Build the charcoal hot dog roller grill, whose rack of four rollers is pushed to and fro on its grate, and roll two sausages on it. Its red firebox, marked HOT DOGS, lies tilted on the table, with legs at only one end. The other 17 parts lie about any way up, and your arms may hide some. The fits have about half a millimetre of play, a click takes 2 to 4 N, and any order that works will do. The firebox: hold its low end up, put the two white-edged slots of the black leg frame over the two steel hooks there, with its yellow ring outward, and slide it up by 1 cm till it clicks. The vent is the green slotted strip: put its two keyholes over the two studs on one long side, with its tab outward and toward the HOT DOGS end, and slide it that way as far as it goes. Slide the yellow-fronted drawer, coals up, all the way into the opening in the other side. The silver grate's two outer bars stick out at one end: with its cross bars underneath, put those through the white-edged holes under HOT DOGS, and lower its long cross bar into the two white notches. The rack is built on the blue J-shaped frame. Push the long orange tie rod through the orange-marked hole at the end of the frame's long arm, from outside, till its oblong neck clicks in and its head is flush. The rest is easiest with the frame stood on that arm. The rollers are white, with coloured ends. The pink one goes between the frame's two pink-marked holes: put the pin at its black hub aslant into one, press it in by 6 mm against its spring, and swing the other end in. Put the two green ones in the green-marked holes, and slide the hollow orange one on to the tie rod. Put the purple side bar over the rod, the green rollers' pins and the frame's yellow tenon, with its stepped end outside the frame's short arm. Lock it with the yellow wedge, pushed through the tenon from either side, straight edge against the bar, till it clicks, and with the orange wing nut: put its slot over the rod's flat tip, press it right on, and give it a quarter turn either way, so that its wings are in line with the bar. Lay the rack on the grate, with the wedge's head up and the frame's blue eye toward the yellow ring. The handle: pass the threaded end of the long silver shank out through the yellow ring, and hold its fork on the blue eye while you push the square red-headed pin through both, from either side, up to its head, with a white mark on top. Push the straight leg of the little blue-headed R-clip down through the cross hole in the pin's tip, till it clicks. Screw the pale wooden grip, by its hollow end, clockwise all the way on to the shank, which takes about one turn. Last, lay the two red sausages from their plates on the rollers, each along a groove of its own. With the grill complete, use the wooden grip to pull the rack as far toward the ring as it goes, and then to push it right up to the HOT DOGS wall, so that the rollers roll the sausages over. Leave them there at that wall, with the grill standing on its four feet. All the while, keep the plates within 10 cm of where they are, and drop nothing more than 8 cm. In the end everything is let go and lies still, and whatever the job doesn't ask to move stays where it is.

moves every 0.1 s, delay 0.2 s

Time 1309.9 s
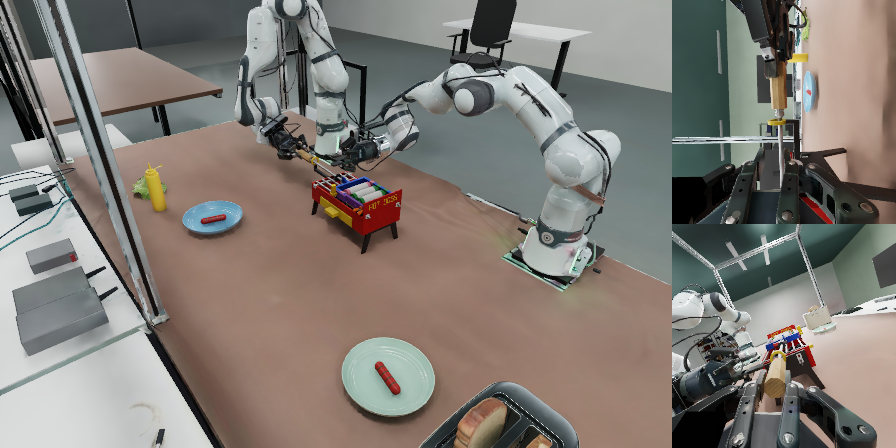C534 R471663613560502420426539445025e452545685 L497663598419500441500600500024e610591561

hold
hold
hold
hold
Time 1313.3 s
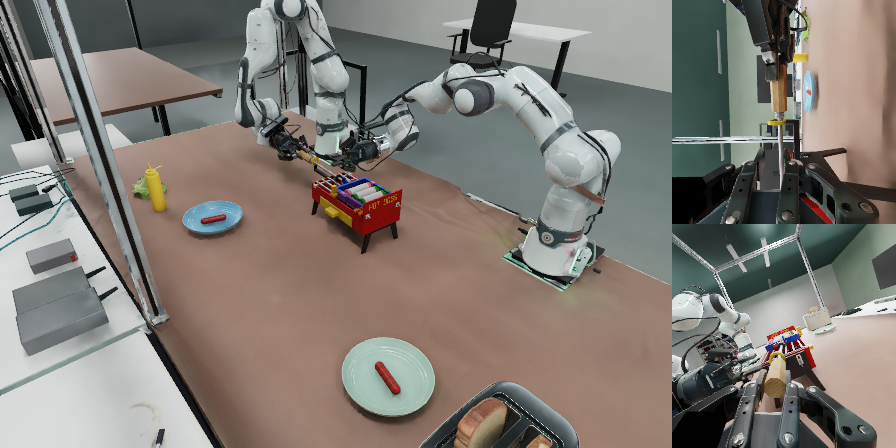C534 R472663611560501420426539445025e451546684 L497663598419500441500600500024e610591561

R502500500515501479490
R502500500516501478490
R502500500516500477490
R502500500517500477490
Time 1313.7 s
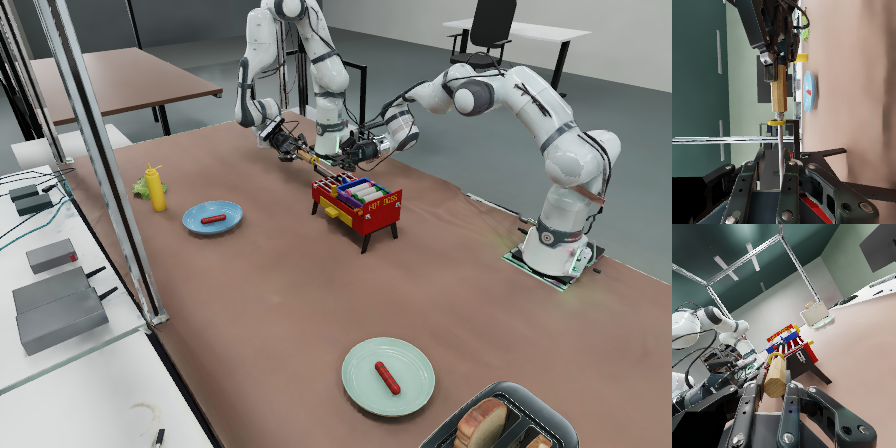C534 R472664611559501420434557452025e451546684 L497663598419500441500600500024e610591561

R502500500517500476490
R502500500517500476490
R502500500517500477490
R502500500516501477490
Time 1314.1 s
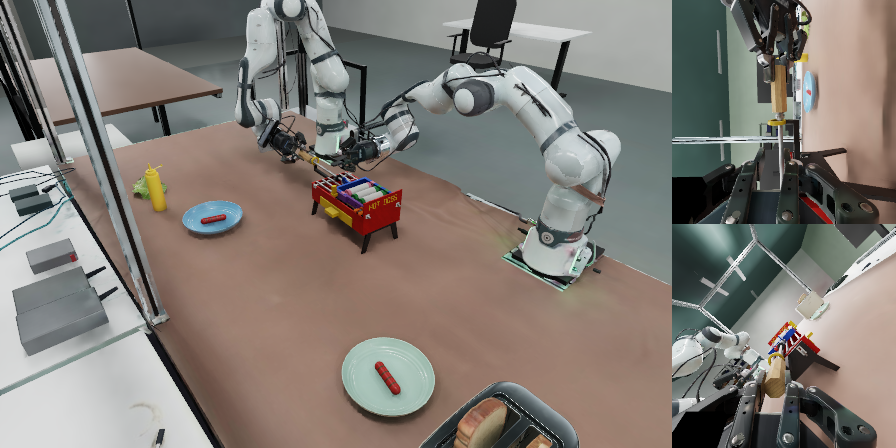C534 R472664611559501420449578463025e451546684 L497663598419500441500600500024e610591561

R502500500516501477490
R502500500516501477490
R502499500517500477490
R502499500517500476490
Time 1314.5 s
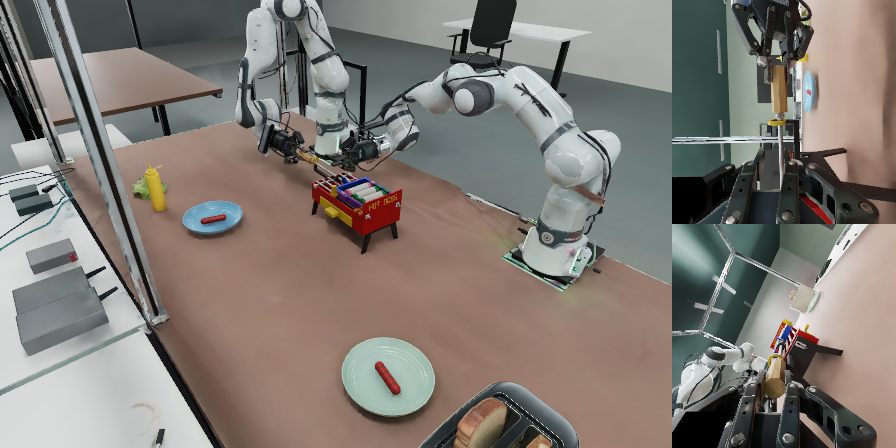C534 R472664611559500419468592477025e451546684 L497663598419500441500600500024e610591561

R502499500517500476490
R502499500517500477490
R502499500516500477490
R502499500516500477490
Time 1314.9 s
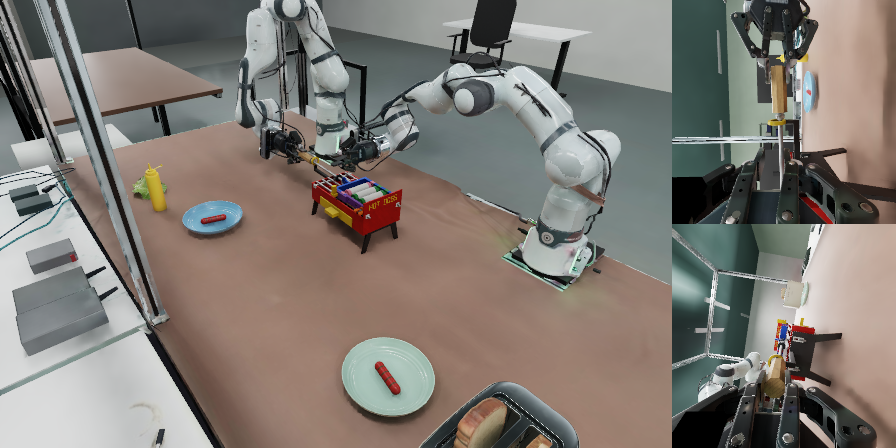C534 R472664611559500419490599493025e451546684 L497663598419500441500600500024e610591561

R502500500517500477490
R502500500516500478490
R503500500515500479490
R503500501513500483490
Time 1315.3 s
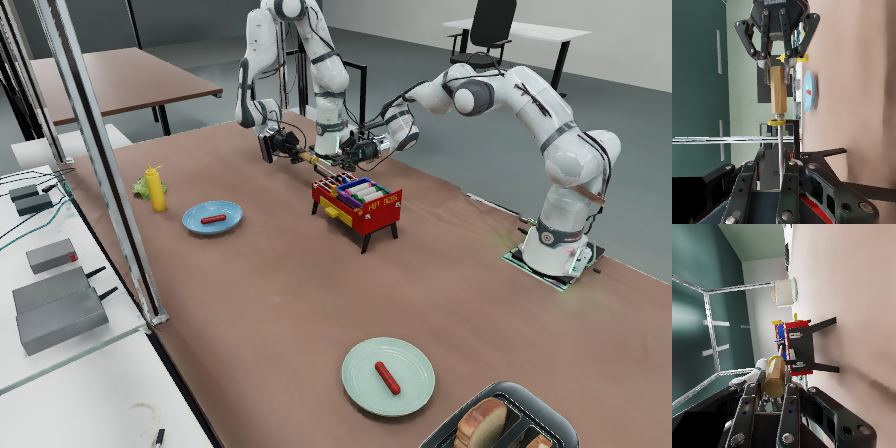C534 R472664611559500419513599509025e451546684 L497663598419500441500600500024e610591561

R503500501510500486490
R503500501507500491490
R503500501504500495490
R503500501503500497490
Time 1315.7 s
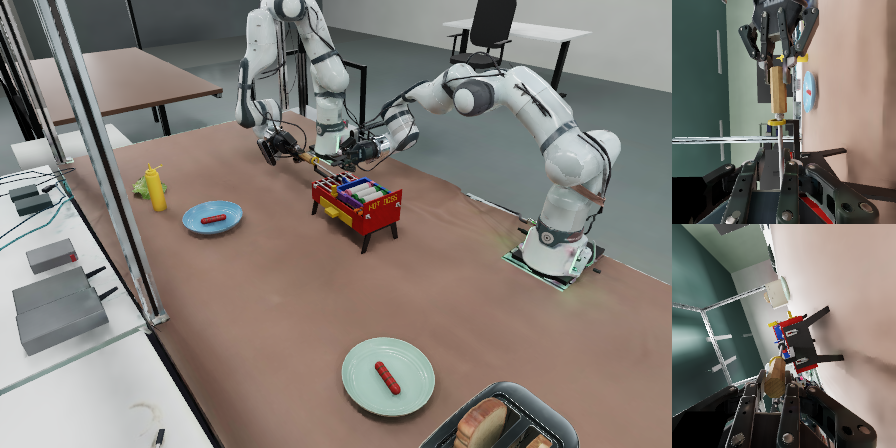C534 R472664611558500419528594520025e451546684 L497663598419500441500600500024e610591561

R503500501502500498490
R503500501
R503500501
R503500501
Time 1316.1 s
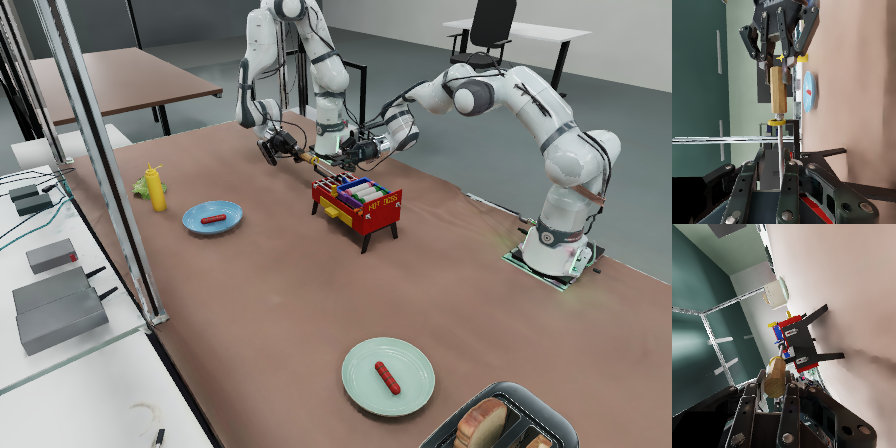C534 R472664611558500419531593521025e451546684 L497663598419500441500600500024e610591561

R503500501
R503500501507500492490
R503500501511500485490
R503500500515500480490
R503501500516500479490
R503501500517500478490
R503501501517500478490
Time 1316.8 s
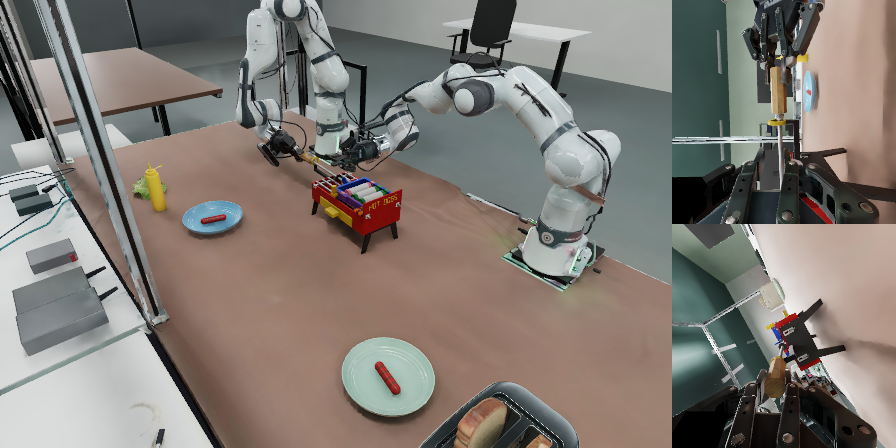C534 R472664611558499418543586529025e451546684 L497663598419500441500600500024e610591561

R504501501517499478490
R504501501518499478490
R504501501518499478490
R503500501518500478490
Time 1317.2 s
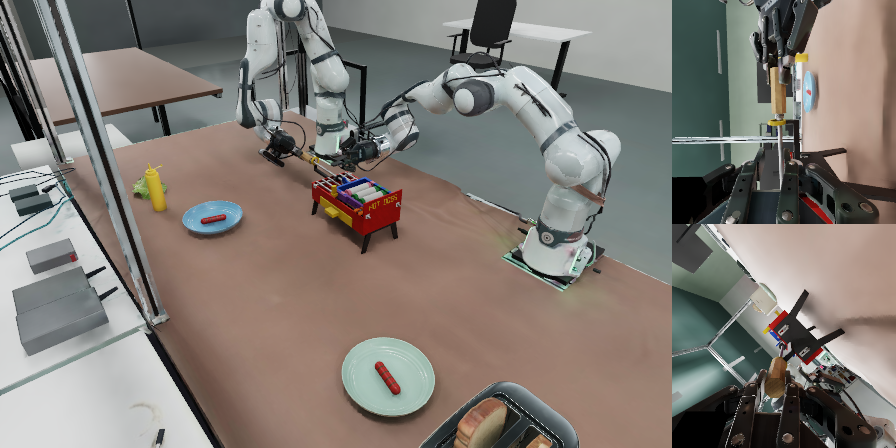C534 R472664611557499418560568541025e451546684 L497663598419500441500600500024e610591561

R503500501518500478490
R503500501518500478490
R503500501518500478490
R503500501518500478490
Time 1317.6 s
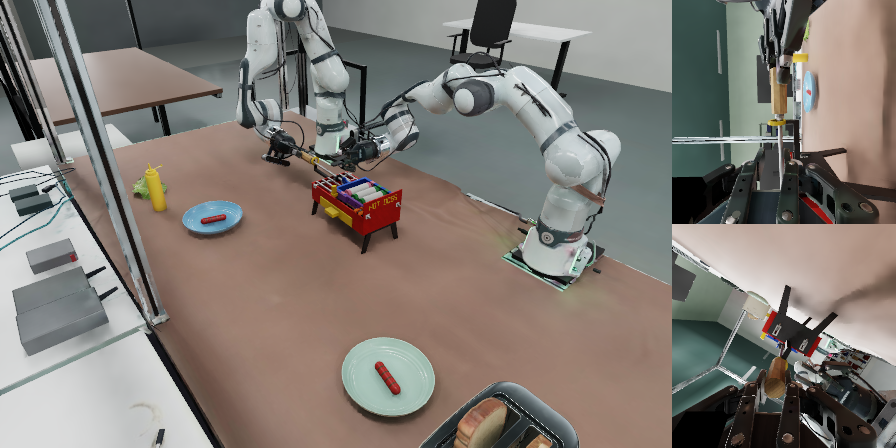C534 R472664610557499418573545551025e451546684 L497663598419500441500600500024e610591561

R503500501518499478490
R503500501518499478490
R503500501518499479490
R503500501518499479490
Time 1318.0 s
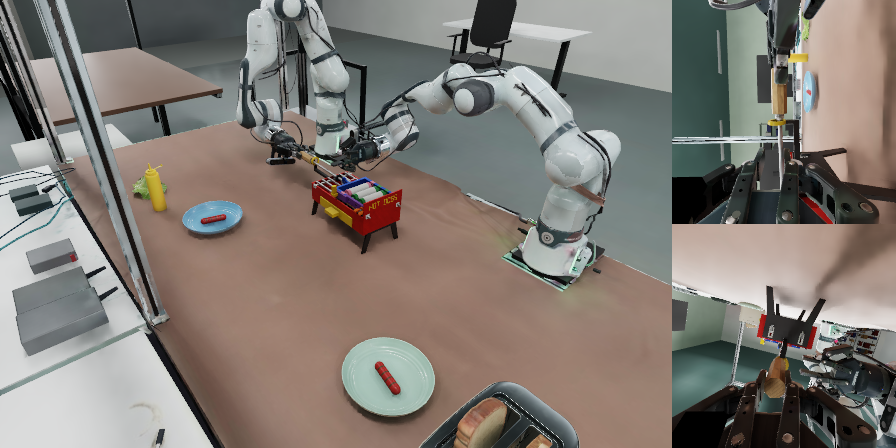C534 R472664610557499418581518556025e451546684 L497663598419500441500600500024e610591561

R503500501518499479490
R503500501518499479490
R503500500518499479490
R503500500518499479490
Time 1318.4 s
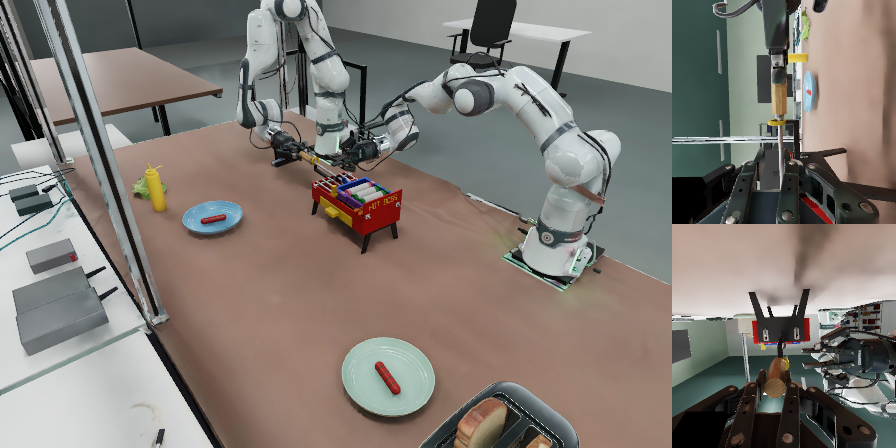C534 R472664610557500418582491557025e451546684 L497663598419500441500600500024e610591561

R503499500518499479490
R503499500518499479490
R503499500518499479490
R503499500518499478490
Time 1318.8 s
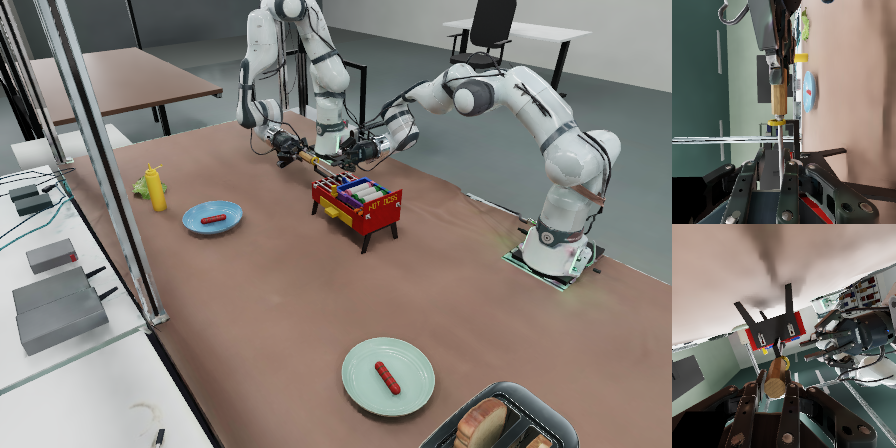C534 R473664610557500418576464553025e451546683 L497663598419500441500600500024e610591561

R503499500519499478490
R503499500519499478490
R503499500518499479490
R503499500518499479490
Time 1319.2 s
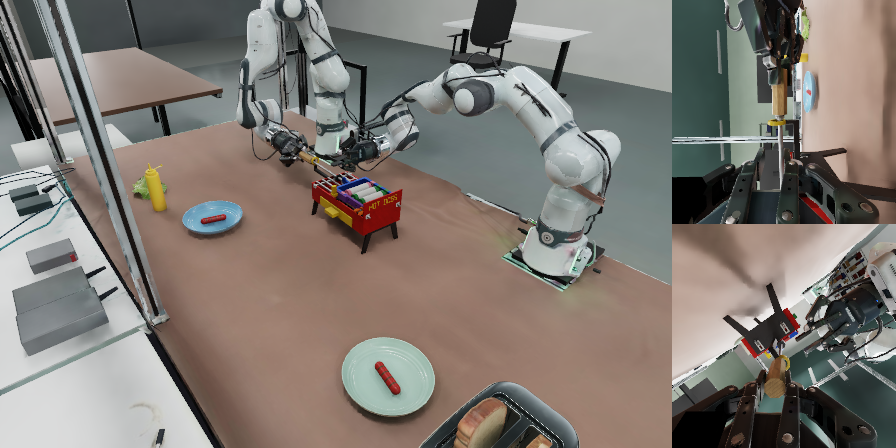C534 R473664610557500418565439545025e451546683 L497663598419500441500600500024e610591561

R503499500517499480490
R503499501517499481490
R502498501514499485490
R502498501512499488490
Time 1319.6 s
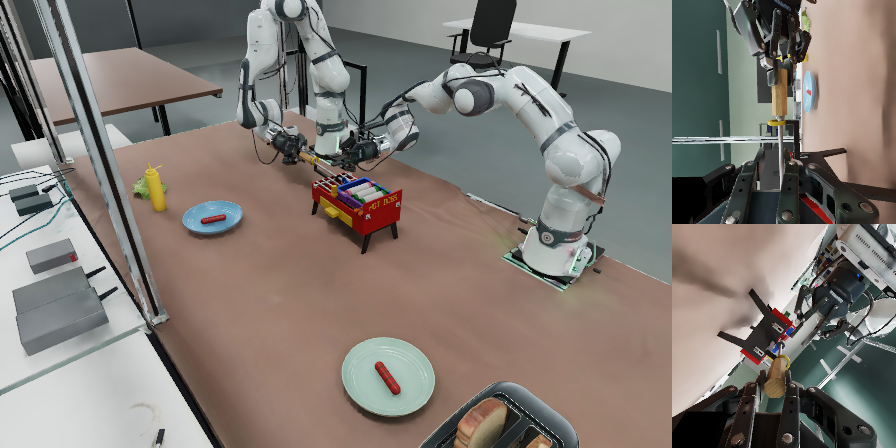C534 R473664610557500418549420535025e451546683 L497663598419500441500600500024e610591561

R502498501508499493490
R502498501506499496490
R502498501504499499490
R502498501504499499490
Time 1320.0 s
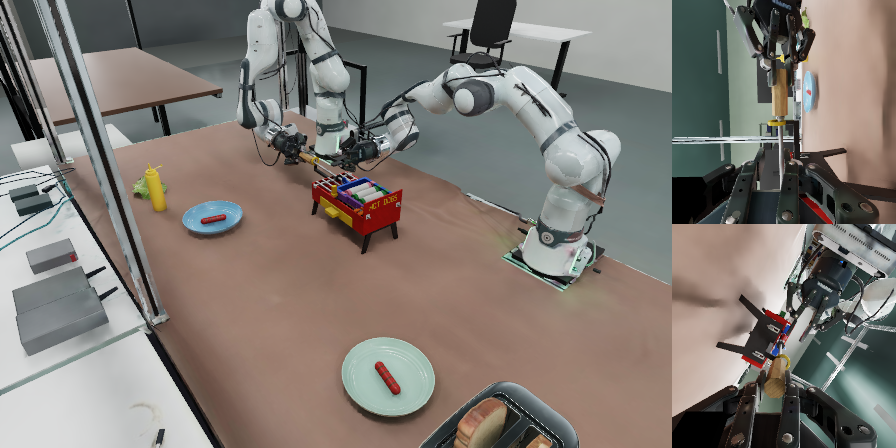C534 R473664610557500418539412527025e451546683 L497663598419500441500600500024e610591561

R502498501503499500490
R502498501503499500490
R502498501503499500490
R502498501503499500490
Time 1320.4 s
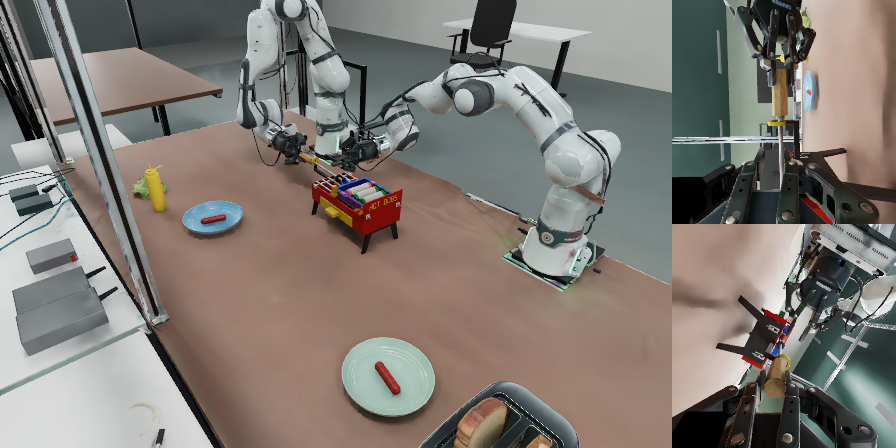C534 R473664610557500418538412527025e451546683 L497663598419500441500600500024e610591561

R502498501508499494490
R502498501513499487490
R502497501517499482490
R502497501518499480490
R502497501519499480490
R502497501519498480490
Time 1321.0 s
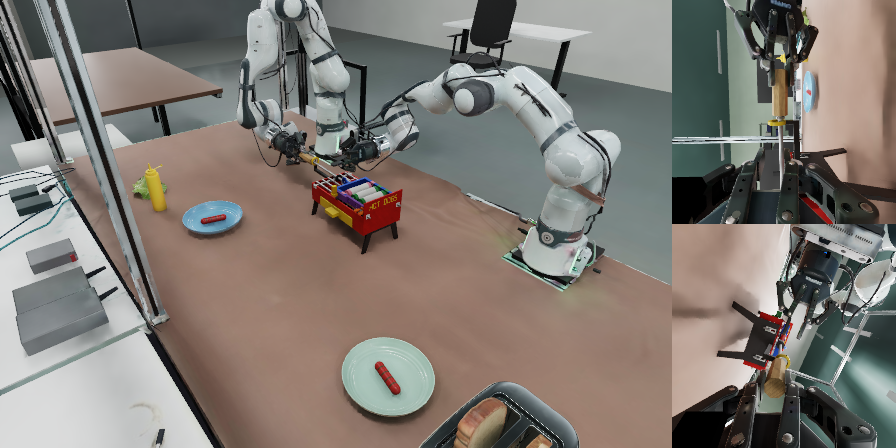C534 R473664610557500418526405518025e451546683 L497663598419500441500600500024e610591561

R502497501519498479490
R502497501519498479490
R502496501519498479490
R502496501519498479490
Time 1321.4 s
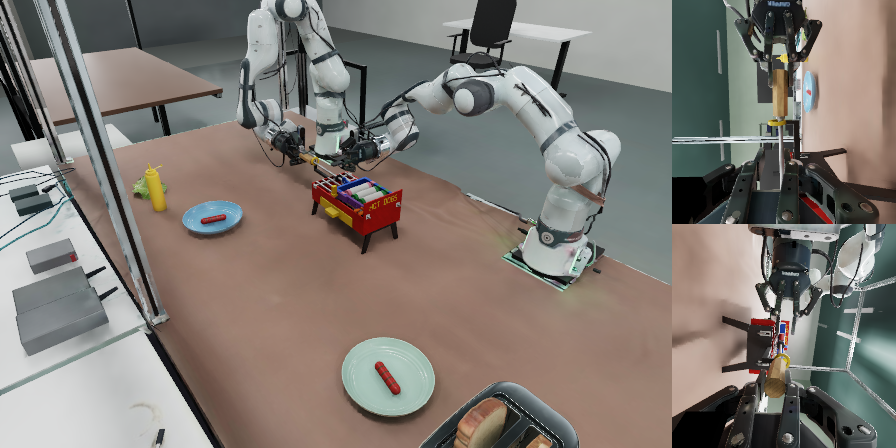C534 R473664610557501418503400502025e451546683 L497663598419500441500600500024e610591561

R502496501519498479490
R502496501519498479490
R502496501518498479490
R502496501518498479490
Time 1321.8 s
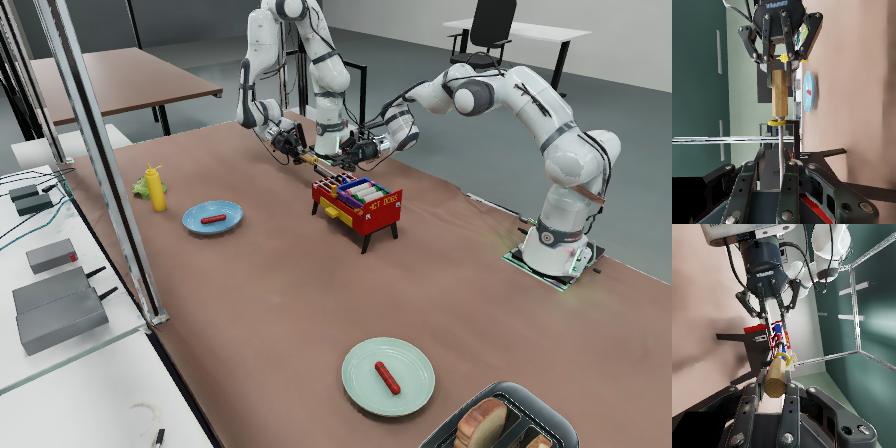C534 R473664610558501418480403485025e452546683 L497663598419500441500600500024e610591561

R502496501518498479490
R502496501518498478490
R502496501518498478490
R502496501518498478490
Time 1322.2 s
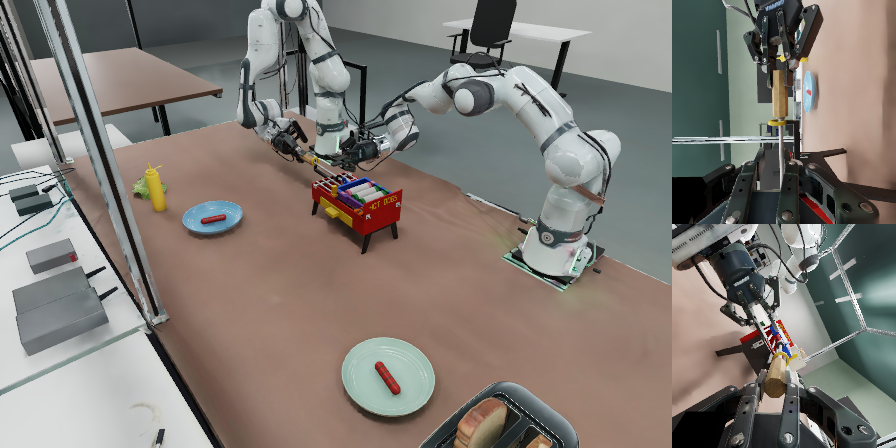C534 R473664610558501418459414470025e452546683 L497663598419500441500600500024e610591561

R502496501518498478490
R502496501518498478490
R502496501517498479490
R502495501516498480490
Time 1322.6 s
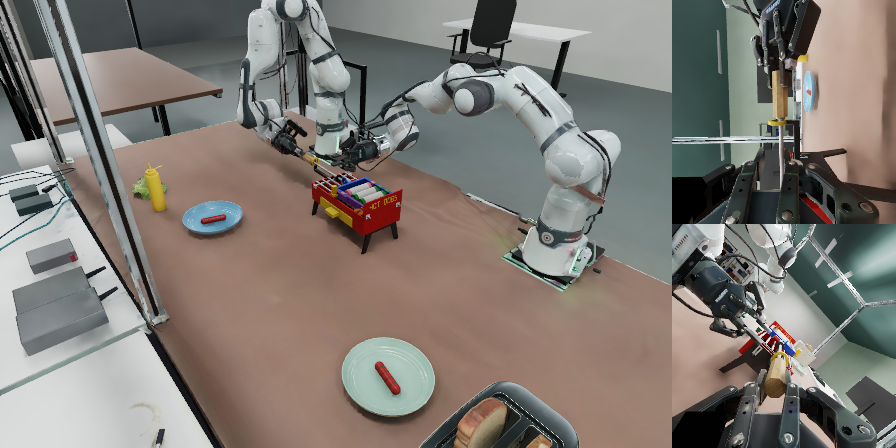C534 R473664610558501418441432457025e452546682 L497663598419500441500600500024e610591561

R502495501513498484490
R501495501511498487490
R501495501507498492490
R501495501505498496490
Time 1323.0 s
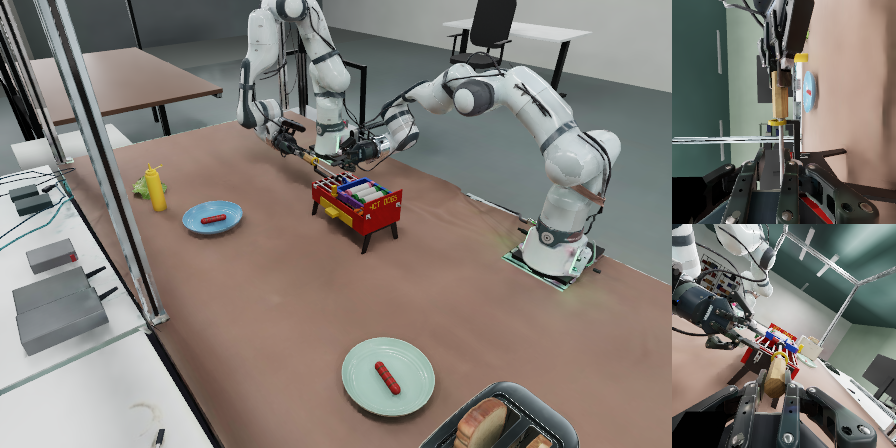C534 R473664610558501419429451449025e452546682 L497663598419500441500600500024e610591561

R501495501503498498490
R501495501502498499490
R501495501502498500490
R501495501502498500490
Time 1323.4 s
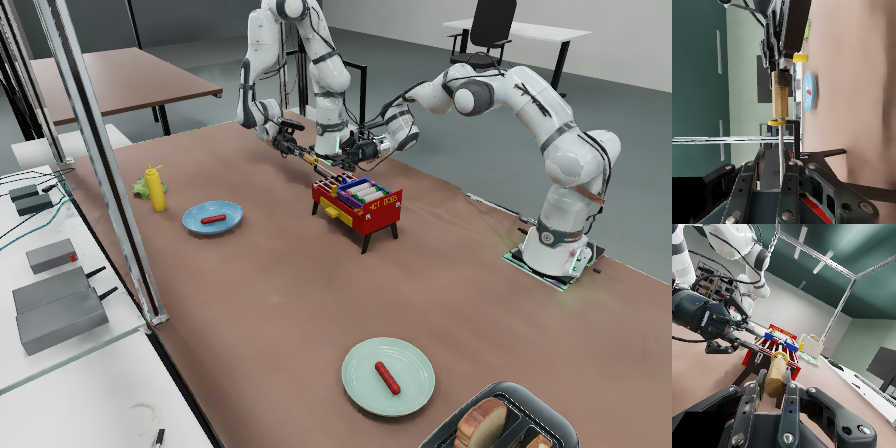C534 R473664610558501419427457447025e452546682 L497663598419500441500600500024e610591561

R501495501502498500490
R501495501502498500490
R500496503502498500490
R498496505
R497496507
R495497509
R494497510
R493497512
R492498514501498499490
R491498515
R491498515
R491499515
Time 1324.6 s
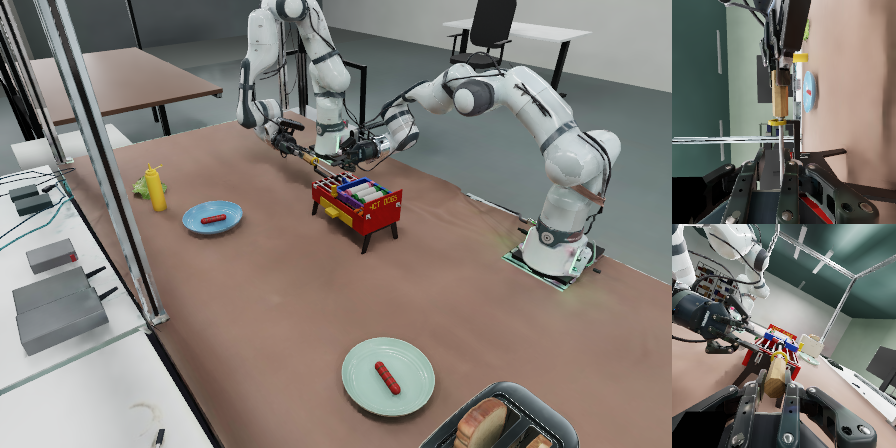C534 R473664610558501419427457447025e452546682 L497663598419500441500600500024e610591561

R492499513501497499490
R492499512501497499490
R493499511
R493499511
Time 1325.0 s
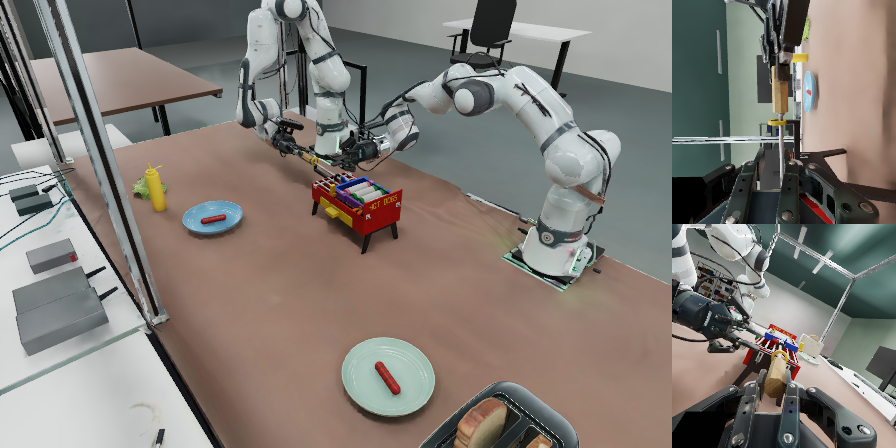C534 R472664611558501419427457447025e452546683 L497663598419500441500600500024e610591561

R494499511
R494499511
R494499511
R494499511
R494499511
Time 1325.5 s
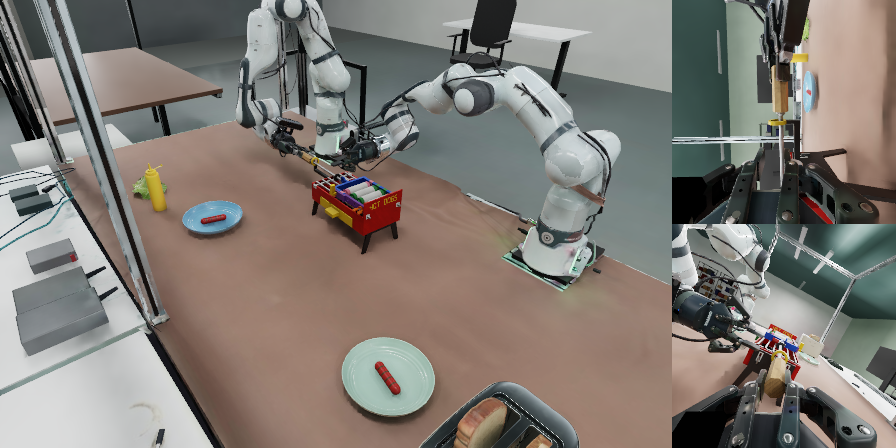C534 R472664611558501419427457447025e452546683 L497663598419500441500600500024e610591561

R494498508
R496498505
R499499502
hold
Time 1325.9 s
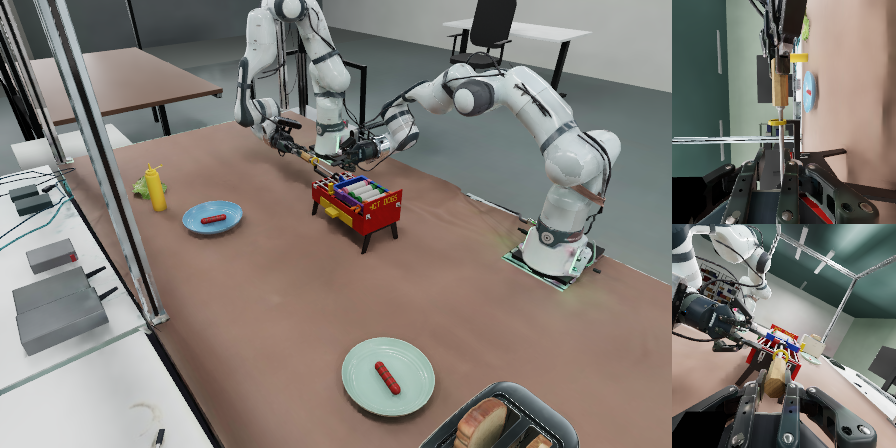C534 R471664614559502420428458446025e451546683 L497663598419500441500600500024e610591561

hold
hold
hold
hold
hold
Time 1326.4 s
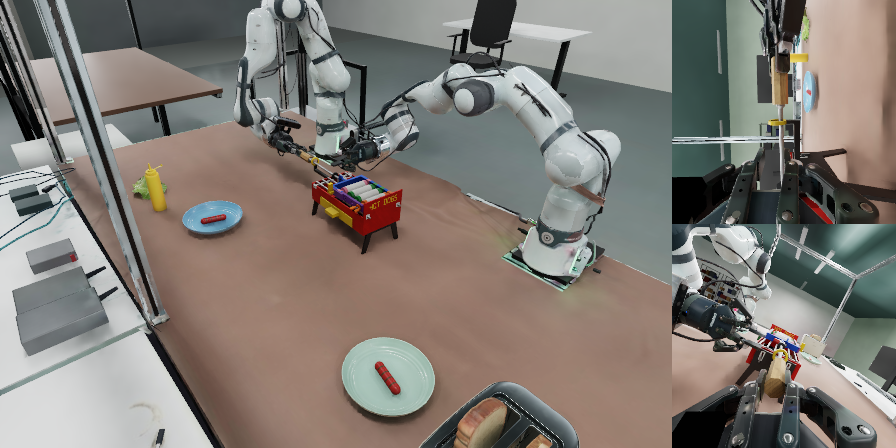C534 R470664614560502420428458445025e451546683 L497663598419500441500600500024e610591561

hold
hold
R500499500500500500526
R500499500500500500526
R500500500500500500526
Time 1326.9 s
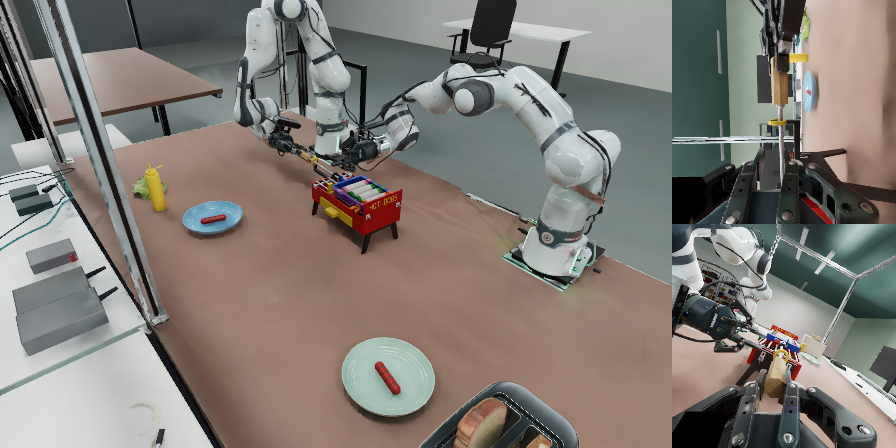C534 R470664614560502420428458445025e451546683 L497663598419500441500600500024e610591561

R500500500500500500517
R500500500500500500506
hold
hold
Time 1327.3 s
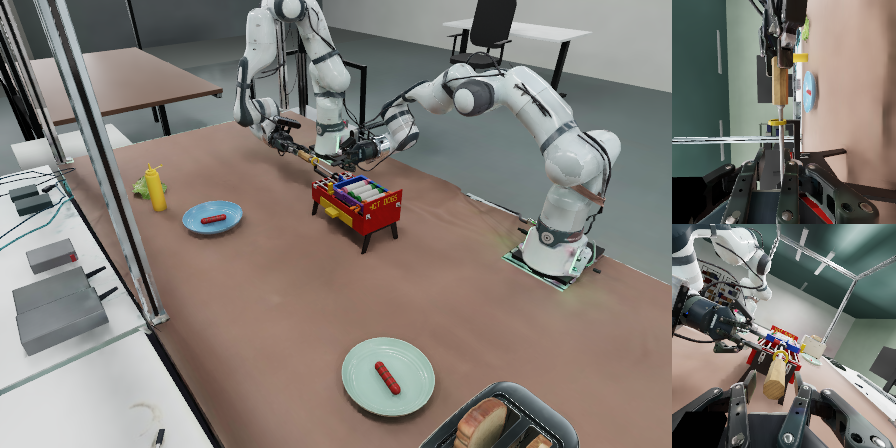C534 R470664614560501420428458445050e451546683 L497663598419500441500600500024e610591561

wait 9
R500501500496500507500
R500501500491500514500
R500502500486500520500
R500502500484500523500
R500502500483500524500
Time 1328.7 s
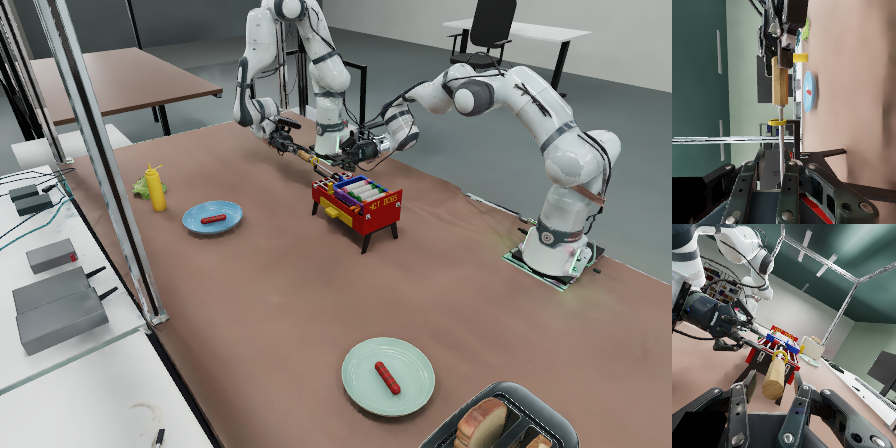C534 R470663614560501420430452447050e451546683 L497663598419500441500600500024e610591561

R500502500483500525500
R500503500483500525500
R500503500483500525500
R500503500483501525500
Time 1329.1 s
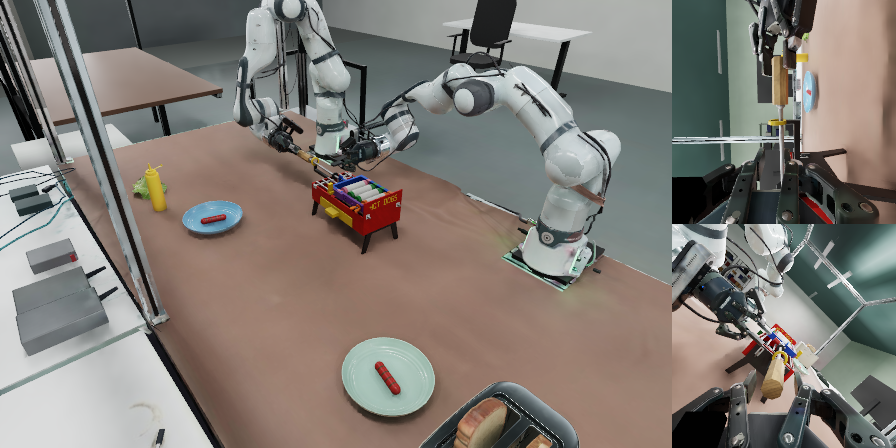C534 R470663614560501420443430457050e451546683 L497663598419500441500600500024e610591561

R500503500482501526500
R500503500482501526500
R500503500483501525500
R501503500483501525500
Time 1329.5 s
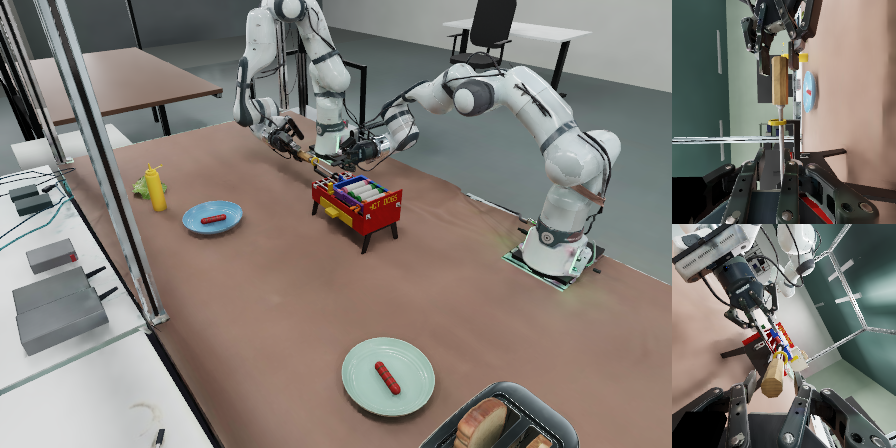C534 R470663614560501420462412471050e451546684 L497663598419500441500600500024e610591561

R501503499483501525500
R502503499483501525500
R502503499483501525500
R502503499483501525500
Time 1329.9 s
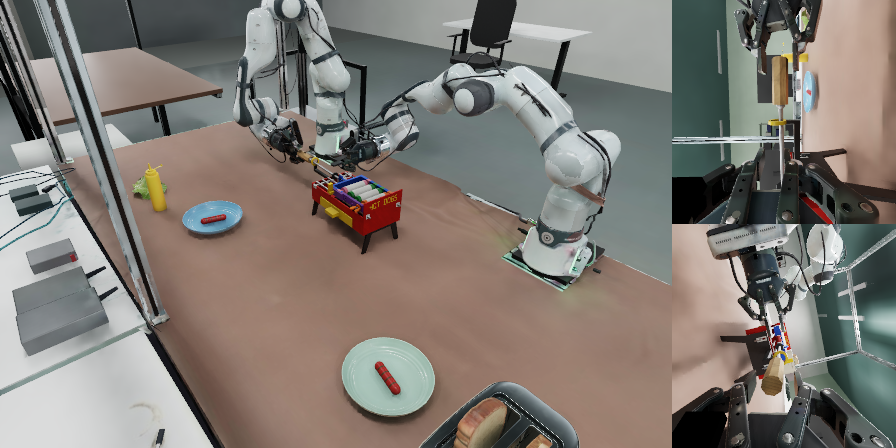C534 R470663614560501420484402487050e451546684 L497663598419500441500600500024e610591561

R502503499483501525500
R502503498483501525500
R502503498483501525500
R502503498483501525500
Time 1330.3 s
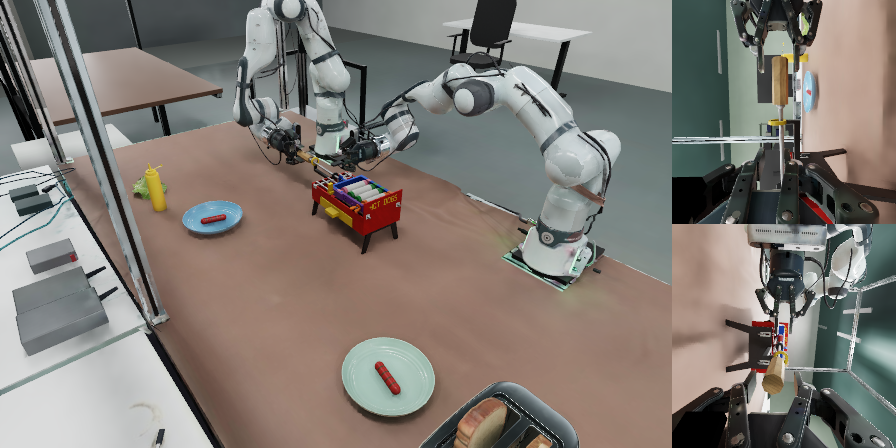C534 R470663614559501420507400504050e451546684 L497663598419500441500600500024e610591561

R502503498483501525500
R502503498483501525500
R502503498483502525500
R502503498483502525500
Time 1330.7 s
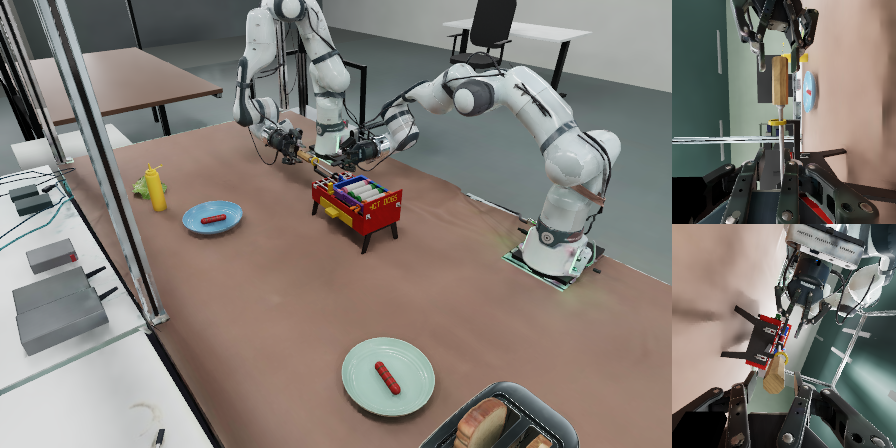C534 R470664614559501420529407521050e451546684 L497663598419500441500600500024e610591561

R502503498483502525500
R502503498483502525500
R503503498483502525500
R503503498483502525500
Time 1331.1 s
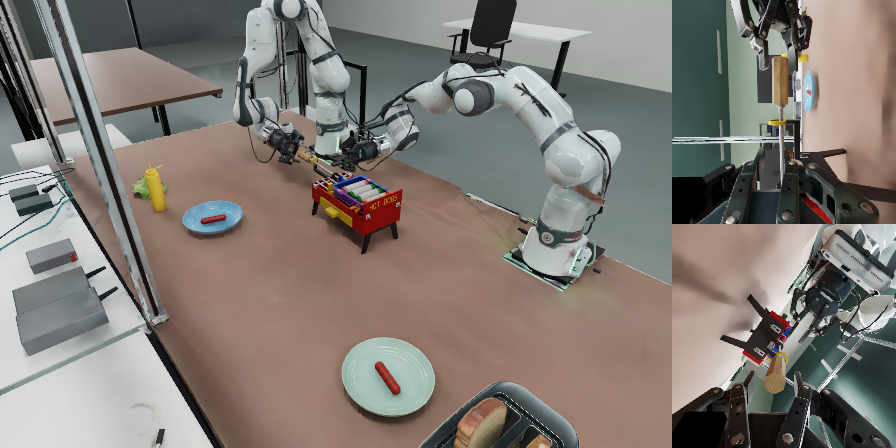C534 R470664615559501420549421536050e451546684 L497663598419500441500600500024e610591561

R503503497483502525500
R503503497483502525500
R503503497483502525500
R502503497483502524500
